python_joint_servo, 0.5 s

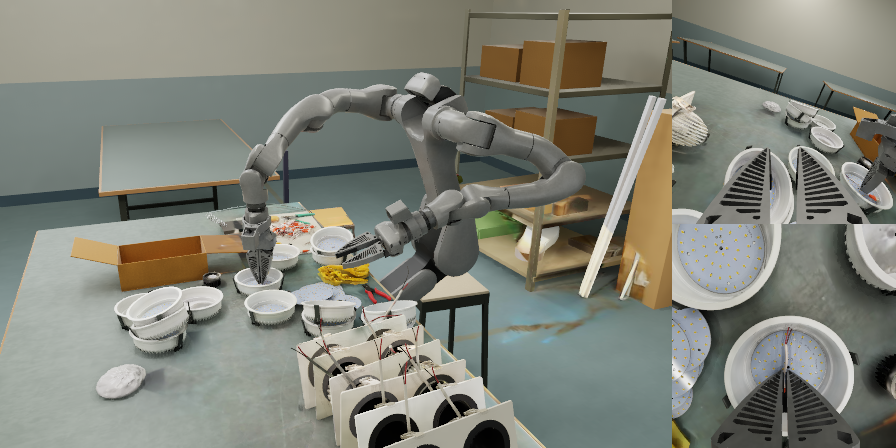R joints 28 11 -136 -47 94 -63 33, 529 -29 29, -4 -7 -100, 86 -50 0, 2. L joints 145 16 -17 -161 -42 12 14, 369 269 196, 94 -2 -33, 9 -95 30, 35. Camera 894 1617 823, -33 -88 -34, -94 35 0
right.servo_j([0.491, 0.183, -2.374, -0.824, 1.646, -1.104, 0.576])
right.gripper.move(0.002)
left.servo_j([2.527, 0.275, -0.289, -2.816, -0.732, 0.213, 0.251])
left.gripper.move(0.035)

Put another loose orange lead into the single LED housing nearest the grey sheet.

right.servo_j([0.491, 0.184, -2.375, -0.822, 1.644, -1.103, 0.578])
right.gripper.move(0.023)
left.gripper.move(0.036)
